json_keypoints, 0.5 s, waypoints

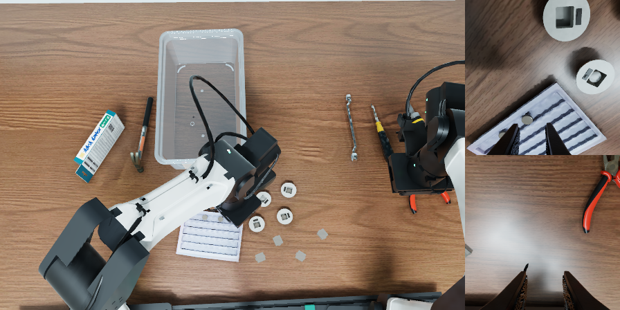R 245 -290 142, -1 1 -100, 4 -100 -1, 26. L 224 33 64, -1 0 -100, -72 -70 1, 19. Camera 24 4 926, 34 3 -94, 0 -100 -3
{"right": {"points": [246.9, -291.2, 262.2, 244.5, -267.3, 142.4, 246.1, -313.1, 142.0]}, "left": {"points": [225.9, 32.8, 184.1, 210.3, 19.4, 64.3, 238.2, 46.5, 63.9]}}

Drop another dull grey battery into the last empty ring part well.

{"right": {"points": [247.3, -291.0, 262.3, 244.1, -267.3, 142.6, 245.7, -312.7, 142.2]}, "left": {"points": [213.4, 57.8, 156.6, 196.1, 46.1, 36.8, 230.0, 67.3, 36.5]}}
